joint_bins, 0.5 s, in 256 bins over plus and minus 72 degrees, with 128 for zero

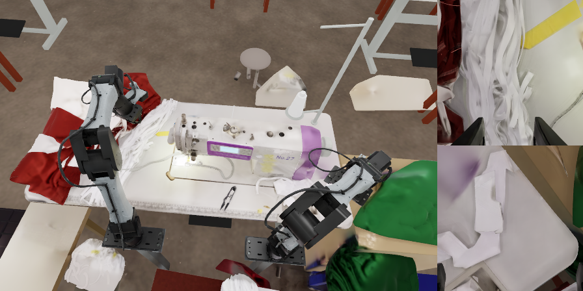R joints -49 82 60 -49 -3 -12, 210 -478 120, 25 -20 -95, -60 -80 1, 92. L joints 13 111 104 -71 9 34, 410 314 164, 23 -11 -97, -38 -92 1, 35. Camera -190 -45 964, 54 3 -84, 8 -100 2

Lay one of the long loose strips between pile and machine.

125 126 131 124 126 125 255 127 156 142 137 127 136 59
